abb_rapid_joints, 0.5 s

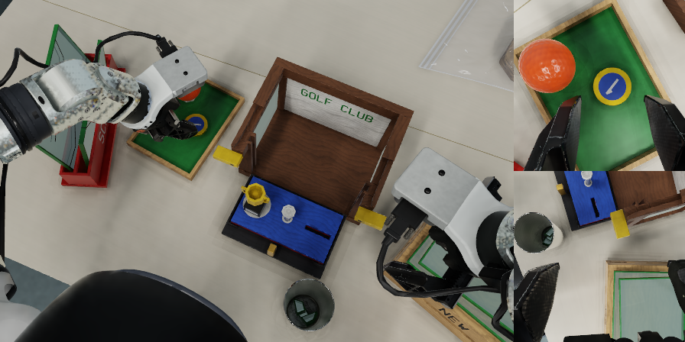R joints -106 -77 68 -10 49 60 67, 278 -120 192, 10 41 -91, 97 -22 0, 83. L joints -78 75 -71 7 -79 49 -10, 341 208 47, 43 -24 -87, -49 -87 0, 47. Camera 99 -34 681, 32 17 -93, 46 -89 0
T_ROB_R: MoveAbsJ [-105.5,-76.7,68.4,-10.4,49.4,59.9,66.9], vmax, fine, tool0;
T_ROB_R: g_MoveTo 82.5;
T_ROB_L: MoveAbsJ [-77.8,74.9,-71.1,7.5,-78.6,48.7,-10.3], vmax, fine, tool0;
T_ROB_L: g_MoveTo 46.8;

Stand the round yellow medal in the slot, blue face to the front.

T_ROB_R: g_MoveTo 83.2;
T_ROB_L: MoveAbsJ [-76.0,71.6,-72.0,11.1,-77.0,45.5,-11.3], vmax, fine, tool0;
T_ROB_L: g_MoveTo 48.0;
